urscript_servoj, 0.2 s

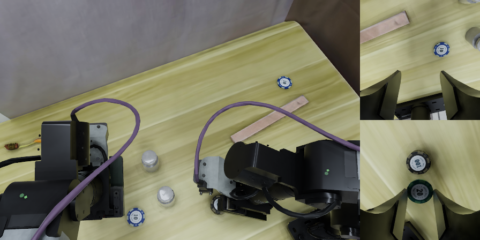R joints 55 61 35 -38 -3 -4, 117 -80 70, 21 40 -89, 86 -51 -2, 39. L joints -21 70 54 -55 0 0, 215 176 122, 32 -12 -94, -36 -93 0, 60. Camera 56 80 702, 40 -18 -90, -41 -91 0
servoj([0.9562, 1.0599, 0.6130, -0.6610, -0.0597, -0.0644]) # right
rq_move(141) # right
servoj([-0.3726, 1.2178, 0.9424, -0.9515, -0.0031, -0.0010]) # left
rq_move(79) # left

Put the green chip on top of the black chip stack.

servoj([0.9799, 1.0608, 0.5874, -0.5914, -0.0126, -0.0252]) # right
rq_move(178) # right
servoj([-0.3711, 1.2168, 0.9392, -0.9576, -0.0001, 0.0024]) # left
